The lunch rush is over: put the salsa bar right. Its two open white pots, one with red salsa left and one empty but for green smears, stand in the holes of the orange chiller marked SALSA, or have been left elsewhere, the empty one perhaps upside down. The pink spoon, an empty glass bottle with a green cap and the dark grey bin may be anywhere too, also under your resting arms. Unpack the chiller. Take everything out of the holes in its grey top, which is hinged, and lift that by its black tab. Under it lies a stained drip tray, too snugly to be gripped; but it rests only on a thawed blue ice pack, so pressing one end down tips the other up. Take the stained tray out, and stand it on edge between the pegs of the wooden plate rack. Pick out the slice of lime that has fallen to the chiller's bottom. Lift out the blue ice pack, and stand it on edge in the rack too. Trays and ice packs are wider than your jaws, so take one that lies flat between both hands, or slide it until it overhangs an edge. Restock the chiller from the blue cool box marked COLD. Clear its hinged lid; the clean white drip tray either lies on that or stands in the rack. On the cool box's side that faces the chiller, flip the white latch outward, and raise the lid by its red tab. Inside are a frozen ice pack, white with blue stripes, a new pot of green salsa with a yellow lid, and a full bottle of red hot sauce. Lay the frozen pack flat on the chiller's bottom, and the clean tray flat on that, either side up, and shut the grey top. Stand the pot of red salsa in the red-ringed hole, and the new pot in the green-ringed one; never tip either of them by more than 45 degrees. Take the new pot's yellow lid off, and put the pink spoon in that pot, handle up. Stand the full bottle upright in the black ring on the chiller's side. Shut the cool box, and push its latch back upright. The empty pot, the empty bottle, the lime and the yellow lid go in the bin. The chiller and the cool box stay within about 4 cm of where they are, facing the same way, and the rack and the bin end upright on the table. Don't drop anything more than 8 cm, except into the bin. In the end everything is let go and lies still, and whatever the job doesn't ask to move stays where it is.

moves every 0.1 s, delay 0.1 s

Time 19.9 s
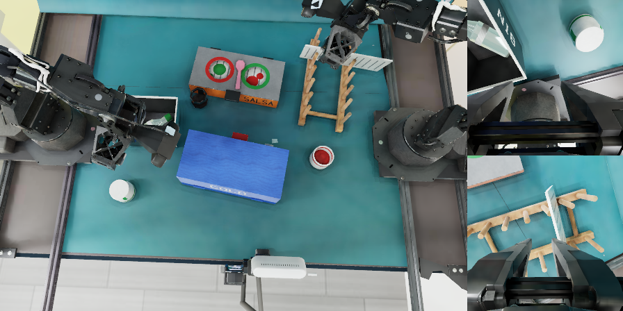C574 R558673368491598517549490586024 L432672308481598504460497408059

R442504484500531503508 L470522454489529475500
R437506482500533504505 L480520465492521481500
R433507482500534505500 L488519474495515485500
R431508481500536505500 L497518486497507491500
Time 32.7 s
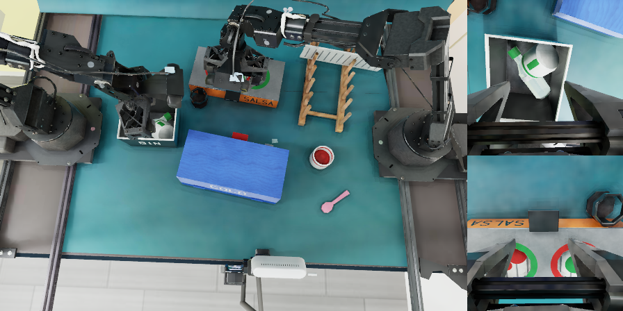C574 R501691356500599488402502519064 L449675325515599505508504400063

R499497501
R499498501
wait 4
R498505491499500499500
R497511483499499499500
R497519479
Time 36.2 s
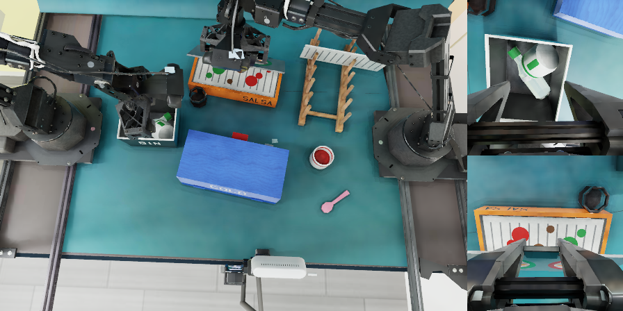C574 R501673363500599486402502517038 L449675325515599505508503400063

R509485563502503501490
R510496564502503500490
R512503565
R513512562501502499490
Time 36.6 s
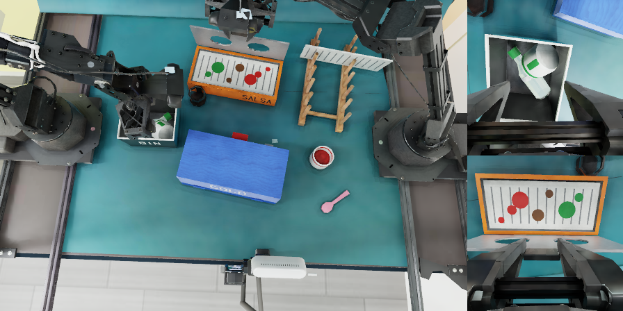C574 R504667380498599487402500517038 L449675325515599505508503400063

R513520558
R511521543500501497490
R509520528499501497491
R505509514500500498522
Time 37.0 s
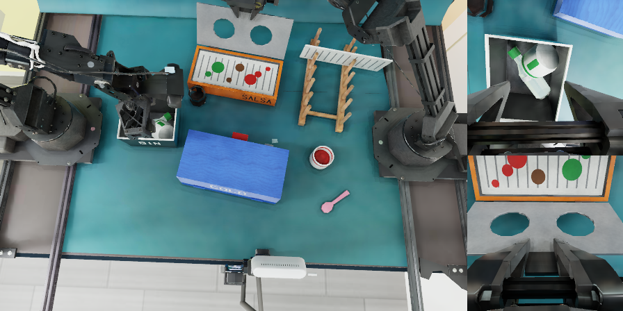C574 R508673395500599487402502519027 L449675325515599505508503400063

R503502508501500500524
R502499504501500500513
R502500504
R502499503
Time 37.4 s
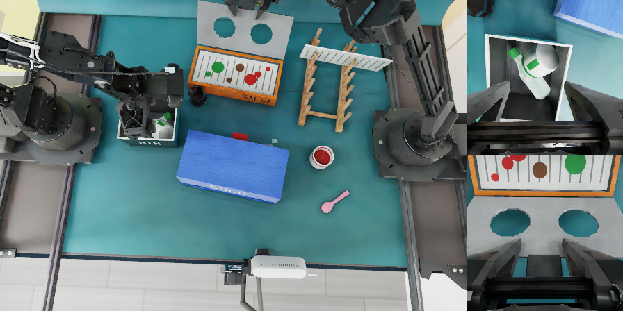C574 R508673396500599488402502518050 L449675325515599505508503400063

R503499504
R502499503
R501499503
R501500502
hold
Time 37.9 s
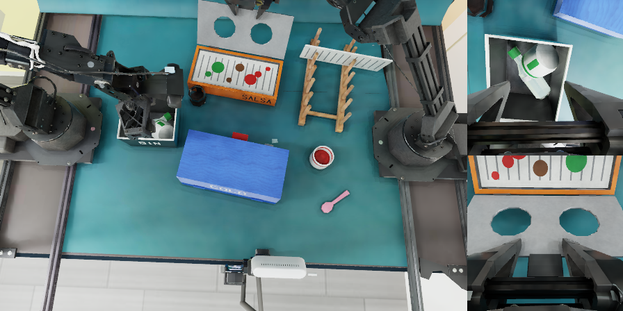C574 R509673396500599488402502519050 L449675325515599505508503400063

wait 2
R500488498 L500501512496493498500
R500478495 L499502523493487495500
R502473490500505499500 L501502536486480490500
R503474485500509498500 L502503539481477486500
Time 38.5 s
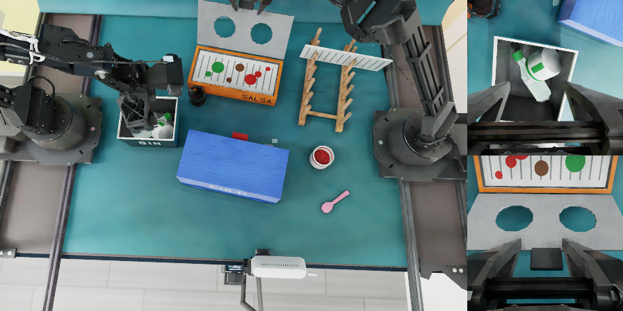C574 R510668396500599488402503521050 L451675330521598498518494402063

R508487478500521496500 L504502540476474483500
R512493471502531494500 L506500539475473482500
R515503467503537492500 L506499538474473482472
R517509467504539492500 L506500536473473482472
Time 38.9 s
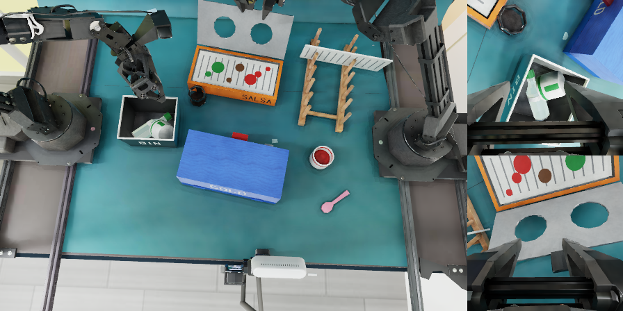C574 R515668389505599487417511554050 L454674344545588481541462417052

R519513467505540493460 L507500536472473481483
R520513467506540495460 L507501536472474481500
R520513466507540497465 L508503535472474481500
R521514467507540498484 L508505534472474482500
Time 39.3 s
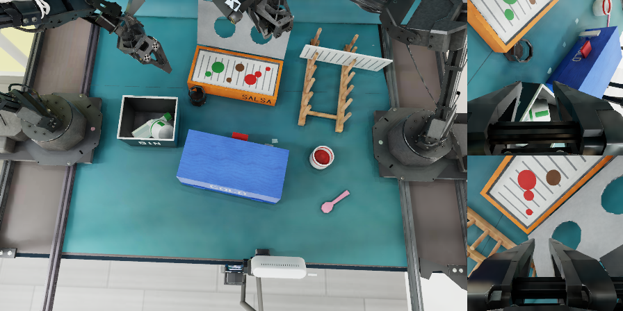C574 R521673379507599489452513587009 L458673356566570474549433444035

R521516465507540500500 L508508531474476482500
R521518466507540501500 L509509529476478482500
R518517471506532502500 L511510520482483485500
R514517476505525503500 L512510512487487488500
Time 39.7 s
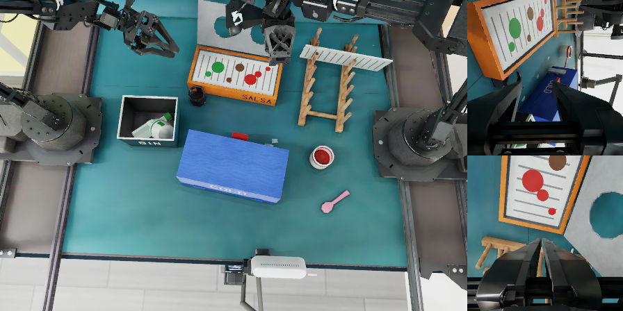C574 R528678367504600494502506600000 L463675367585547477544412480035

R508519486503513502500 L512509504492492493500
R503521492502505501500 L511507499496496497500
R500514495 L508504495
R500509495 L504502495
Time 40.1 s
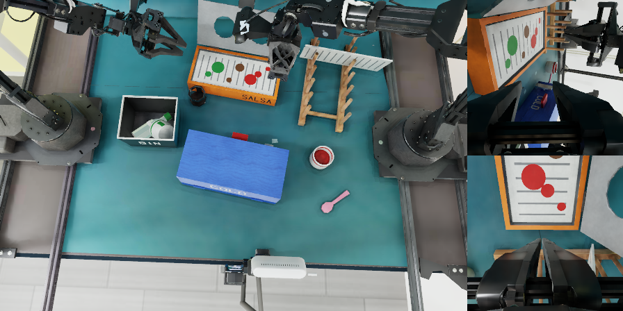C574 R531684363501600498519502598000 L467678370590539482538408492035

R500506495 L501501497
R500504495 L500501497
R500504496 L500500497
R500504496 L500501496
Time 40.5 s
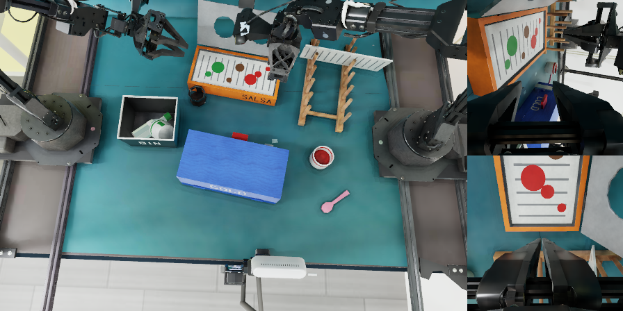C574 R531685363501600498519502598000 L468678370590539483538408492035

R500504496 L500501496
R501504498 L499501497
R500502499 L499501498
R501502500
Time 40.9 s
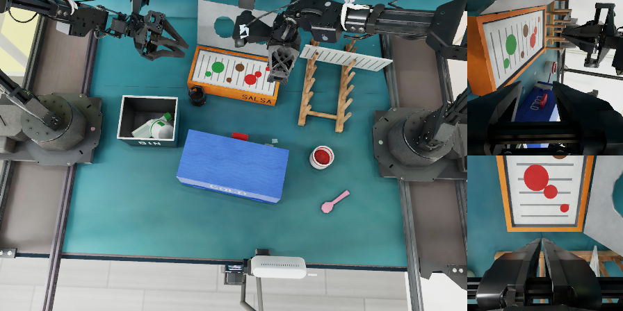C574 R531685362501600498519502598000 L468678369590539482538408492035

hold
hold
hold
hold
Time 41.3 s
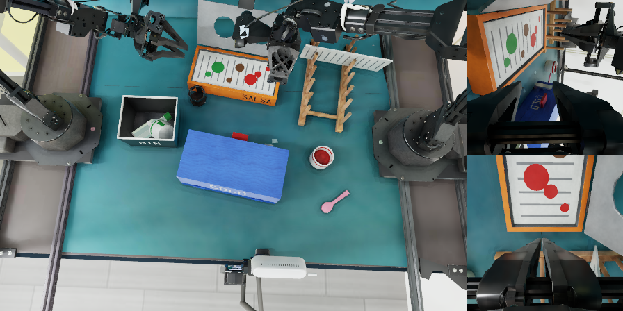C574 R531685362501600498519502598000 L468678369590539482538408492035

hold
R498509501
R497519501499500499500
R495525503
R494526503
R495522503
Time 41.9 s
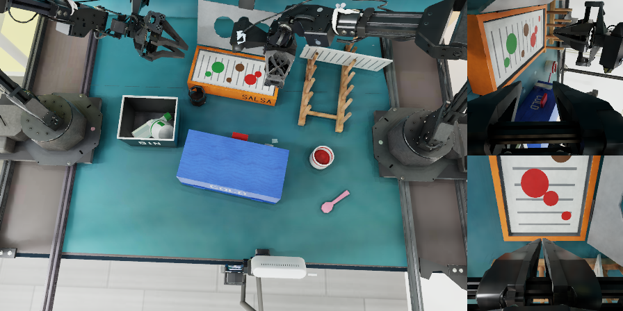C574 R529693363502600497519502598000 L468678369590539482538408492035

R496518503
R498514502
R499512502
R500511501
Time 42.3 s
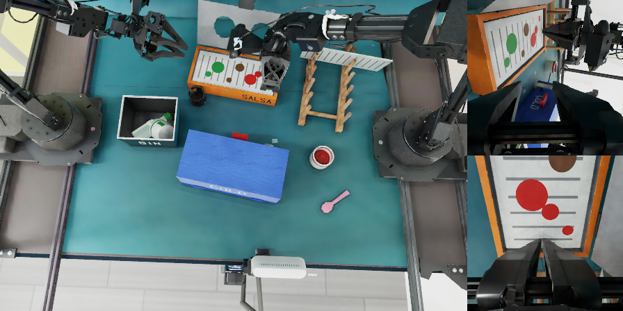C574 R528699363502600497519502598000 L468678369590539482538408492035

R500511501
R500510501
R500509501
R500506501
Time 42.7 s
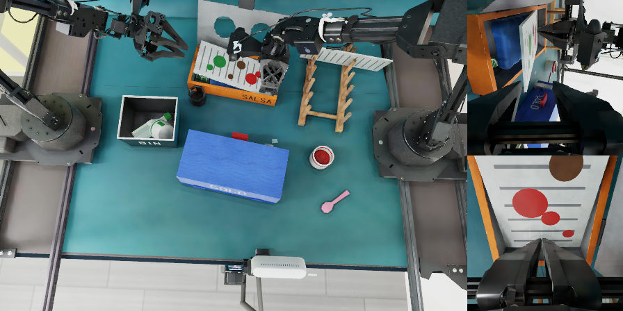C574 R528702363502600497519502598000 L468678369590539482538408492035

R501504501
hold
hold
hold
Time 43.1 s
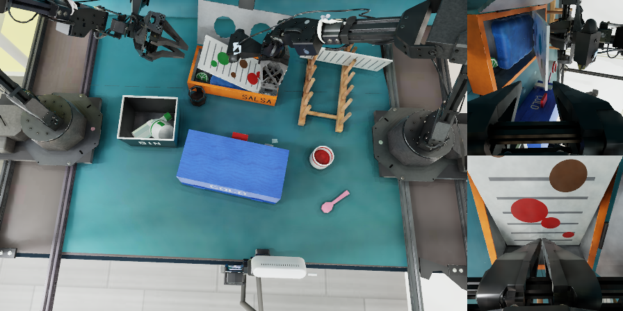C574 R528703363502600497519502598000 L468678369590539482538408492035

L506493503501501504500
L512487506502502507500
L514485507503502508500
L511487507503502508500
L506492506503501506500
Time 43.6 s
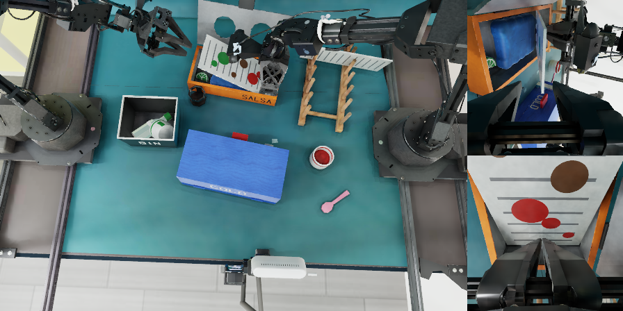C574 R528703363502600497519502598000 L470676370586548480547412493035

L504493505503501502500
L505494502
L506495501502501499500
L513499500
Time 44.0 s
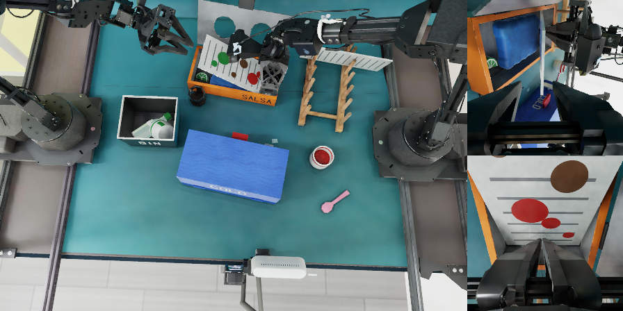C574 R528703363502600497519503598000 L471676370584550480550414491035

L519503500
L524507500
L526509501
L523506502
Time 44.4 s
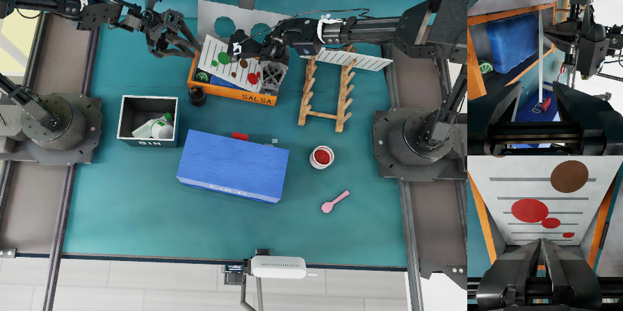C574 R528703363502600497519503598000 L476678368584550479549414490035

L520505503501499499500
L514501504
L508498504
L505496504
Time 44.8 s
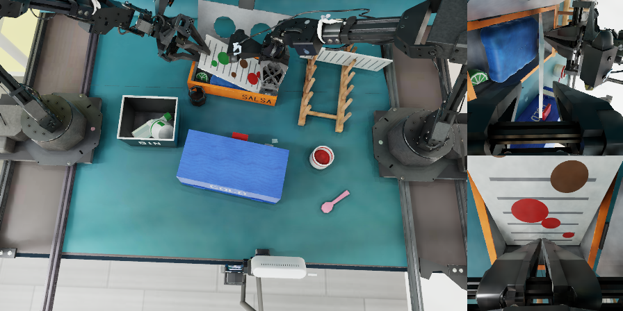C574 R528703363502600497519503598000 L481681368584550480549414491035

L504497504
L504497504502500499464
L504497504502500499464
R499497501501500501500 L503498502501500500479
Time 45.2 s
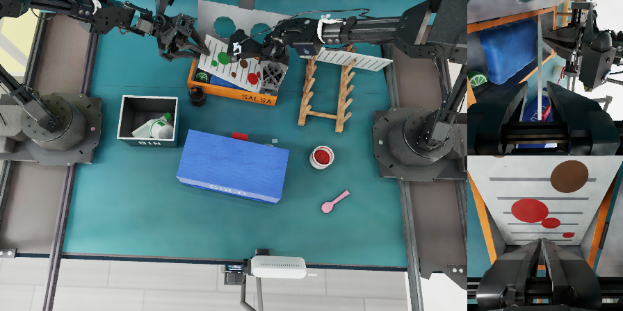C574 R528703363502600497519503598000 L481680368584550480549413490012

R498495501 L502498501
R500482501501500503500
R502469501502500503500 L501499501
R507447498502500503540 L500500501
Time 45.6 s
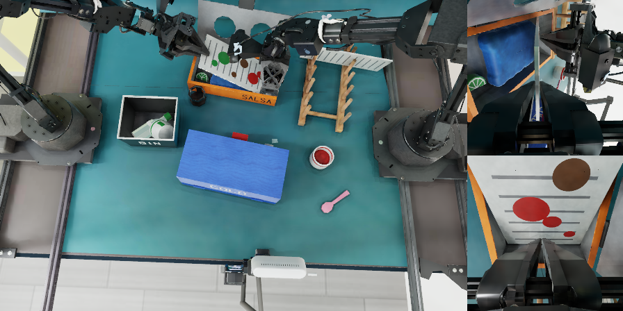C574 R528701363502600497519502598000 L482680369584550481549414489003

R511431496502500503540 L497500502499499500497
R515421491502500503533 L494497502498499496497
R515416488501499503513 L491492501497499491497
R513416482501500504500 L490486498496499484497
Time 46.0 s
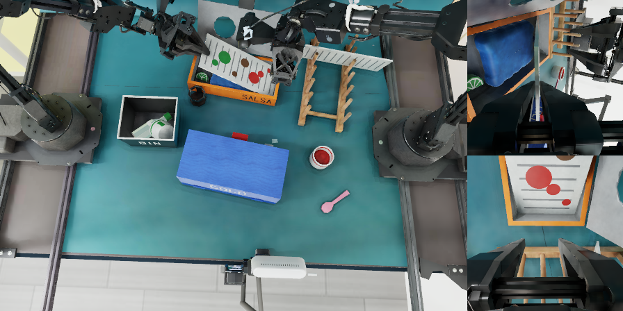C574 R535678360502600497519502598043 L482678369587546480545411490003

R511419476501499505500 L491481495494499478497
R499431470502500509500 L497482490497500478497
R489441468502500512500 L501484487501501480497
R482458471502502513500 L506487486512502482497
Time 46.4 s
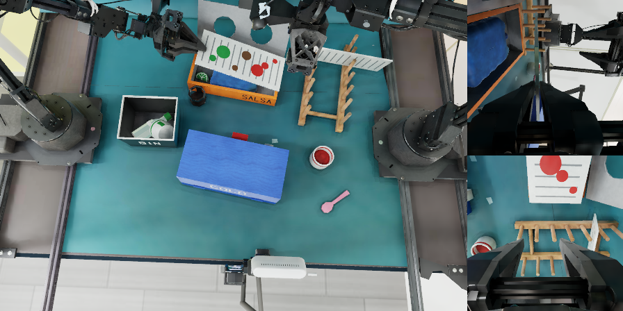C574 R536657351495600499519502598043 L481673367595523478521403491003

R478470475502502513500 L511489481521504484497
R481484485502501510500 L514493478531504487497
R486493492502501507500 L515496477537504489497
R491494498501501505500 L515498478539503491497
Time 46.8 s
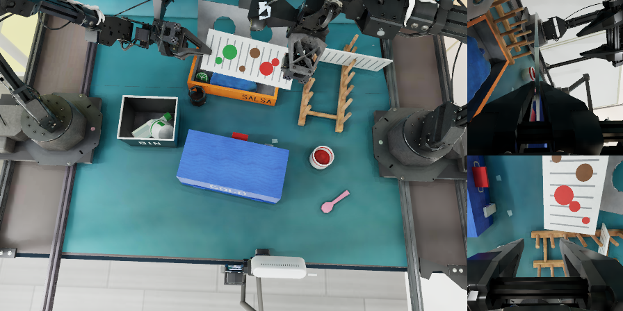C574 R530652345485599501521503598043 L486671361597512480501411454003

R495494498501500503500 L514499480538503492497
R498496498 L514499481538502492497
R498495499 L514498482539503492497
R498495498 L514497482539502492497
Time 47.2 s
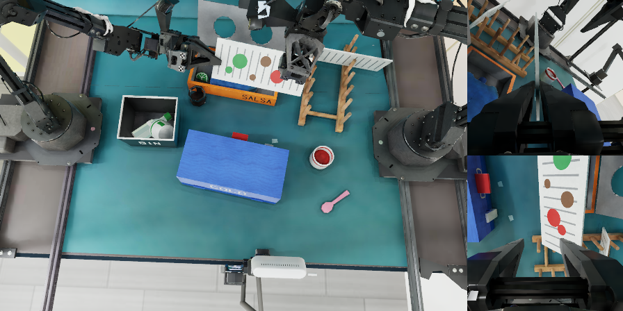C574 R530652346484599501521502598043 L491672356598510481491440421003

R498495498 L514497483538502492497
R499495499 L513497485534502493497
R498495500 L512496489530501493497
R499495500 L509496494521500495497
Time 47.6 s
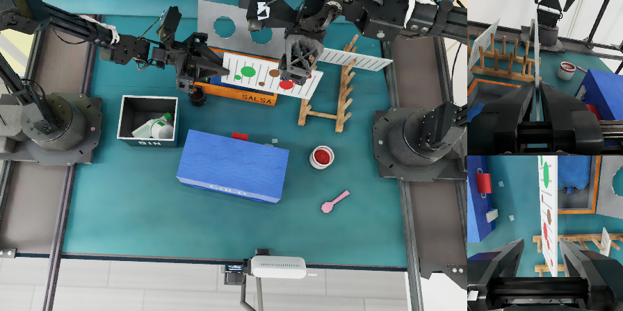C574 R530652345484599501521502598043 L496672352598508483484484403003

R499496500 L506498496513500497497
R499497500 L502500499506500499497
hold
hold
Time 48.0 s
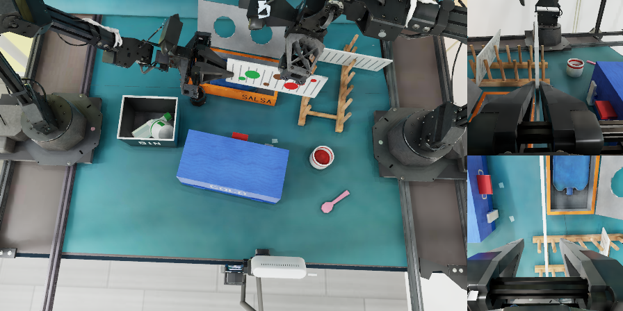C574 R529651345483599501521502598043 L498672351598507484484500401003

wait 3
R498507501500498500500
R495517503500497499500
R494525504500496499500
R494532504499496497500
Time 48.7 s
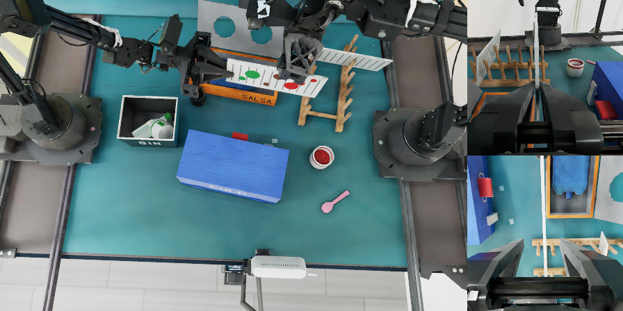C574 R527653346481598502518501598043 L498672351598507484484501401003

R495534504499498497500
R496532504
R498529503
R498525503
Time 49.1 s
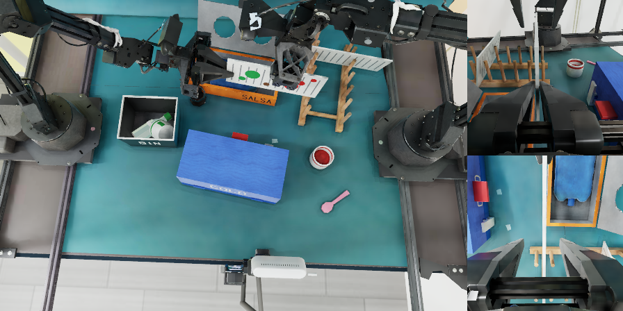C574 R525659346481598502516501599043 L498672351598507484484501401003

R500518502500500498500
R502514502
R504513502499500497460
R504511502499500497460
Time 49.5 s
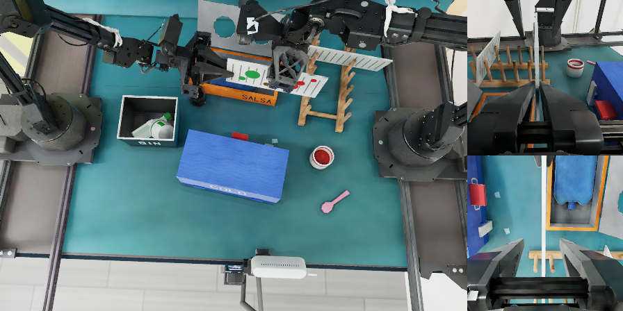C574 R524662347480598502516501599029 L498672351598507484484501401003

R504511502499500497471
R504511502499500497491
R503510501
R503508500
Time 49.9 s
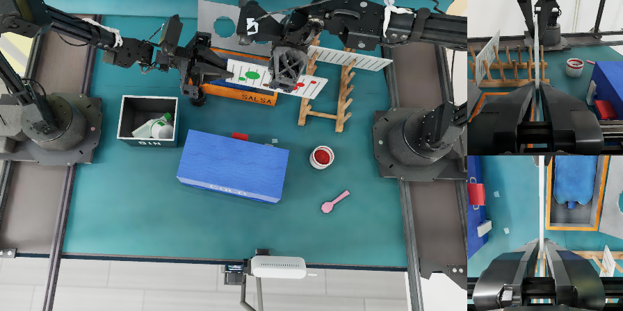C574 R524663347481598502516501599004 L498672351598507483483501401003

R502505500
R501503500
R502500501 L498499501500499500540
R504498500 L497499503499499500540
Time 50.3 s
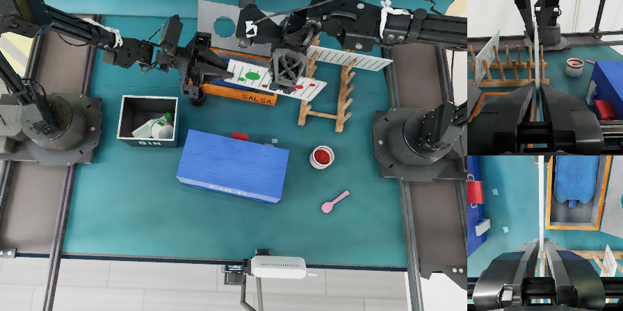C574 R525665347483599501516502599004 L498672351598507484484500401013

R512492503501502501497 L489495505500499499532
R520485506501503503497 L481491507501499498512
R532473519501503504497 L477495511503499506500
R539467531501503504497 L478500512504500515500
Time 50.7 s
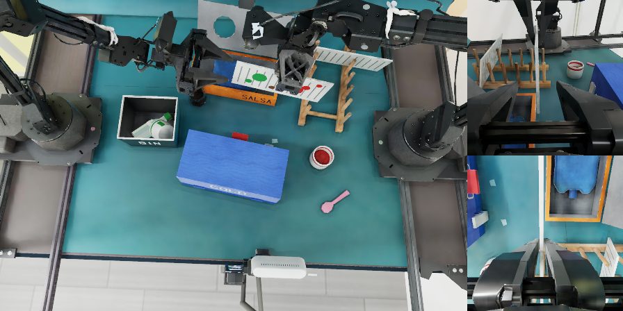C574 R532664348485599501516502599004 L494669353598507484484502401045

R545460543502503503497 L481512514506500527500
R546454548502503502497 L483520516507500535500
R546452548501502501497 L487519519508500534500
R544449549501503501497 L489515520509500531500
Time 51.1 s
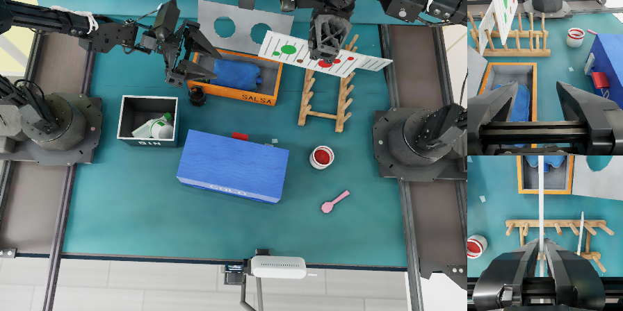C574 R549652363486599501518502598004 L487673356589542483482499402045

R546457546500502500497 L491513520509500527500
R548464544499501500497 L492510520510500525500
R545489539499500500497 L494509519510501525500
R539510535499500500497 L495508518510502525500
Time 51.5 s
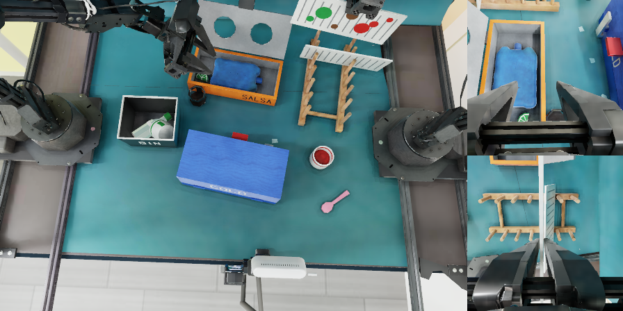C574 R567643378489599498518504598004 L483676362571570488483500401045

R528533528 L494512518510502529500
R519550523500500500497 L493515520510502533500
R510550515 L488517522510502537500
R504544509 L483518523510503539500
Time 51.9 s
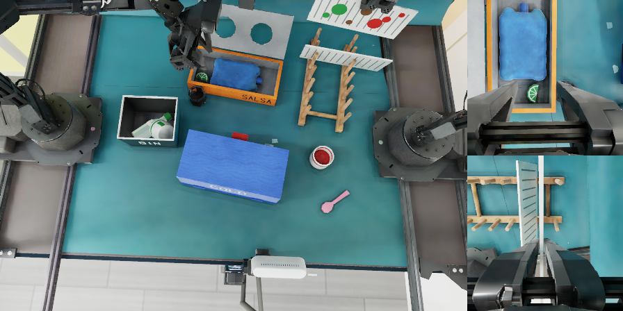C574 R576655385490599498518504598004 L480679366543590493482501402045

R501538505 L483517520509502533500
R499535502 L485517517507501526500
R499533502501500501497 L494515511505501514500
R499533502 L502514507504501505500
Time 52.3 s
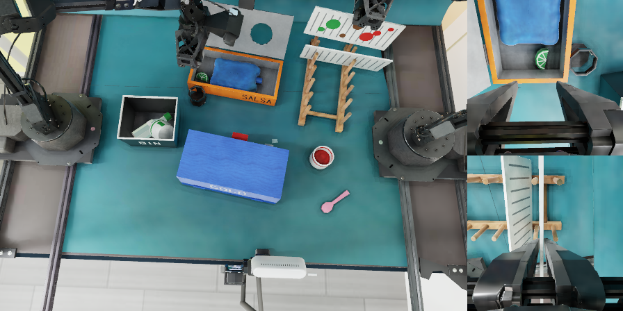C574 R577670386490599498517504598004 L474684372505600500480501402045

R499530503502500502497 L506508505503500500500
R498527503 L506503504503500498500
R499522503 L506499503502500498500
R499518503 L505499503
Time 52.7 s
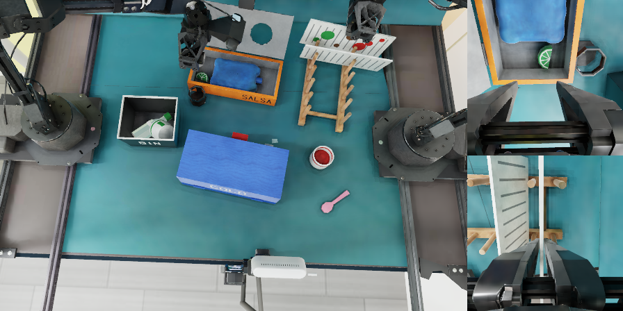C574 R576682387489599499516503599004 L474687372502600501479502402045

R498513503 L505499502
R498510504 L505499503
R499506503 L504500503
R501504501 L503499502
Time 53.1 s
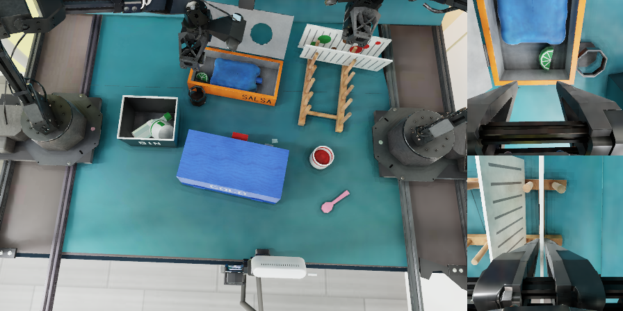C574 R576685388488599500516502599004 L475687373503600502479503402045

R502503500 L502499500
R501502500
R502503500
R502502500
R501502500
R502502500
R502502500
R501502500 L501508499495500501500
R502502500 L502516499491500502500
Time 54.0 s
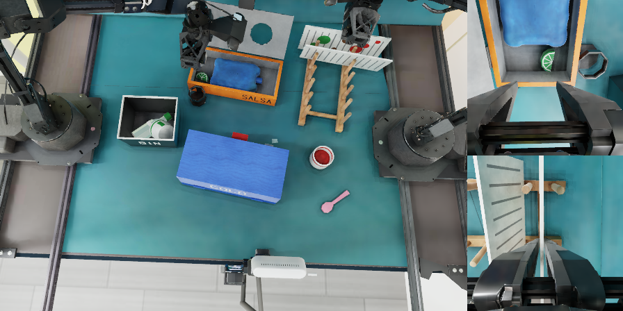C574 R575685388487599500516502599004 L475687373503600502479502402045

R501503499 L501521495487500503500
R502502500 L499520496486499503500
R502502500500501500497 L499519497490499502500
R501502500 L498519498495499501500
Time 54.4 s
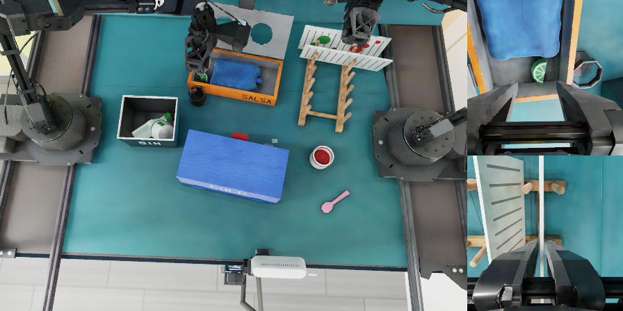C574 R575685388487599500516502599004 L477693371499599489479489403045

R501501500501501500521 L499518499
R500500500500501500521 L498519498
R499497502501500500515 L496519497
R497493504502501501500 L496517496499500500500
